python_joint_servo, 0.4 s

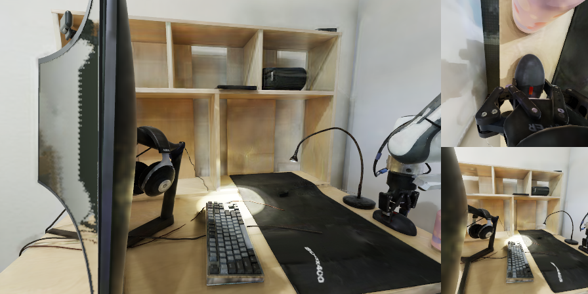R joints -58 40 30 -114 -33 147 -12, 527 -278 25, 1 1 -100, -7 100 1, 63. Camera 18 407 375, 97 -16 -16, -16 -99 0
arm.servo_j([-1.019, 0.704, 0.517, -1.993, -0.579, 2.567, -0.210])
arm.gripper.move(0.063)

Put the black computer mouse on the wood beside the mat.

arm.servo_j([-1.012, 0.709, 0.510, -1.987, -0.584, 2.560, -0.207])
arm.gripper.move(0.088)
